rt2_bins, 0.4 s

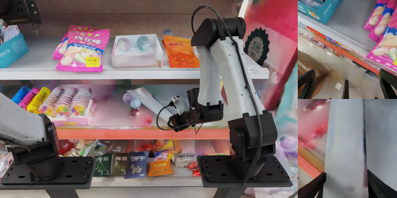R 325 -124 42, 57 41 -72, 57 -82 -2, 54. L 215 338 465, 53 30 -79, 50 -87 0, 98. Camera -249 2 598, 80 -2 -60, -1 -100 1

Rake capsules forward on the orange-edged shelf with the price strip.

0 125 139 128 127 128 136 218 128 128 128 128 128 128 1
